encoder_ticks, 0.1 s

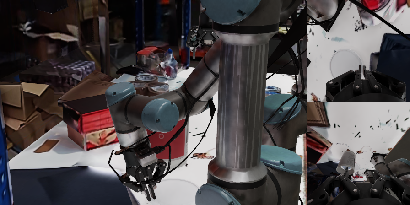R joints -129 -88 -99 -115 116 -144, 251 -406 297, -9 64 -76, -99 -13 0, 87. L joints 60 -90 140 -135 -103 22, 315 78 29, -20 -15 -97, 76 61 -25, 10. Camera 6 1125 670, 26 -91 -33, -96 -27 0
580,1041,927,744,3371,407,87,2727,1029,3647,509,875,2293,10

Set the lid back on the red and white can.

580,1041,927,744,3371,407,88,2727,985,3626,574,875,2293,0
